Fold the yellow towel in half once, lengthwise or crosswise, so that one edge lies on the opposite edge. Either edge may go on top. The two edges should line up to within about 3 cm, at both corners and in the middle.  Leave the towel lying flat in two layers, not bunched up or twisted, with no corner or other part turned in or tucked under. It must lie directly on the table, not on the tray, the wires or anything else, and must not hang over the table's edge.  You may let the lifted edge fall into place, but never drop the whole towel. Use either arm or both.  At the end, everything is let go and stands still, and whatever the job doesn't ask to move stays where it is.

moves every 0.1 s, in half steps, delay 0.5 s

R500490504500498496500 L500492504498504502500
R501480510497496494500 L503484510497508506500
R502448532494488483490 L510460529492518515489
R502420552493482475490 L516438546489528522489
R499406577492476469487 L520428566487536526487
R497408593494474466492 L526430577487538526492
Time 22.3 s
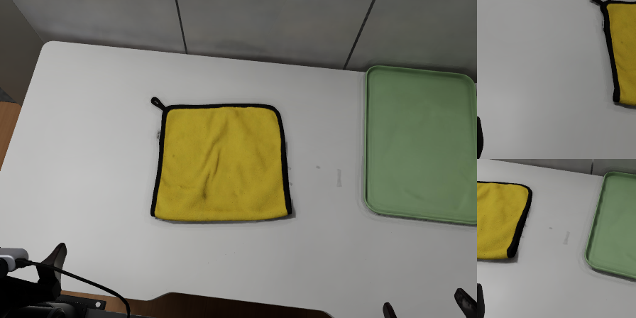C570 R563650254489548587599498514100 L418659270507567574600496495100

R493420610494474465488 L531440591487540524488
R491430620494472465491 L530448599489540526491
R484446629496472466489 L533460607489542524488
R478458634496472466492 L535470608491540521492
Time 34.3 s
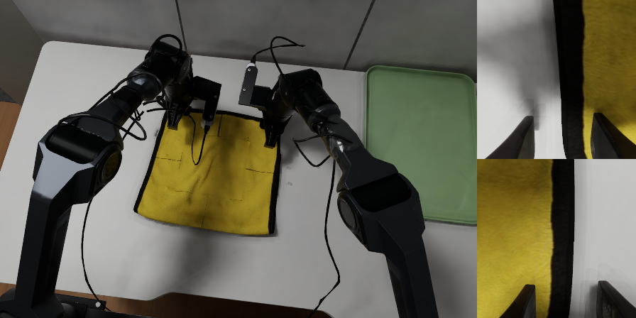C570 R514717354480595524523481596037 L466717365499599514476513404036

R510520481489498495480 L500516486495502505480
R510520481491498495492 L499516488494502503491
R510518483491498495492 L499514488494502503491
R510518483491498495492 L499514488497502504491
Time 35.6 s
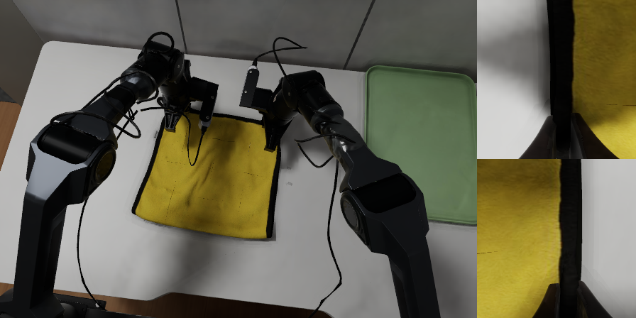C570 R513716350477595520524485596010 L466715362505599510477511403009

R490410437513494494492 L485406443518506500492
R495436458510496497492 L490428465514506500492
R502456482508498497492 L495450489512504501492
R506472499506498499492 L497466506510502501492
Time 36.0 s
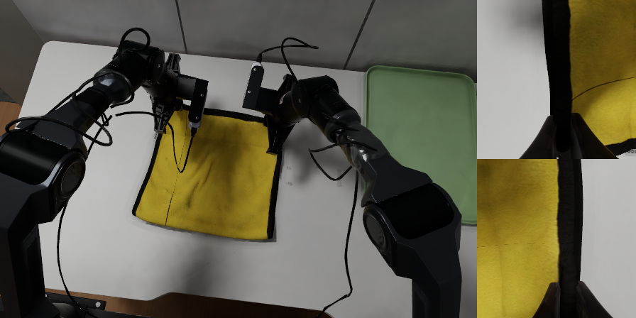C570 R513701345473592530525477594010 L464701357512598517478520404009

R506476503506500499492 L499472508508502501492
R506476503506498499492 L499470508508502501492
R506476503506498499492 L499470510508502501492
R506476503506498499492 L499470510508502501492
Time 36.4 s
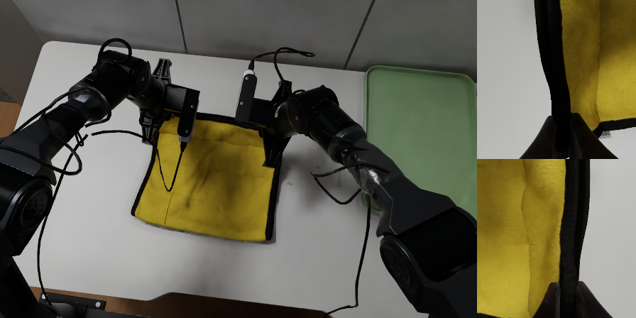C570 R510691336474591533521472594010 L462691348513597521477524406009

R506474503506498499492 L497470508508502501492
R506474503506498499492 L497470508508502501492
R506474503506498499492 L497470510508502501492
R506474503506498499492 L499470510508502501492
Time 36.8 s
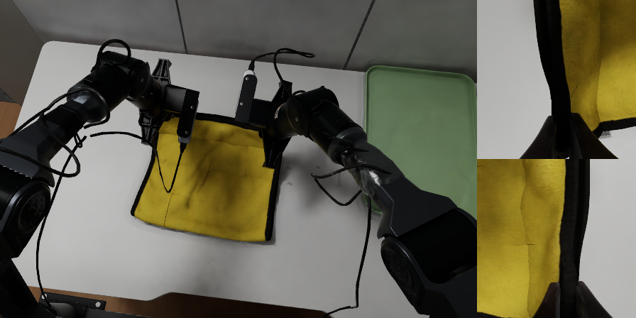C570 R510691336474591533522472593009 L462691347513597522476524406009

R506476503506498499492 L499470510508502501492
R506476503506498499492 L497470508508502501492
R504480503 L497470510508502501492
R504484503 L499470510508502501492
R504484503 L499470510508502501492
R504484503 L499470510508502501492
R504484503 L497470508508502501492
R504484503 L499470510508502501492
R504486503 L499474508508502501492
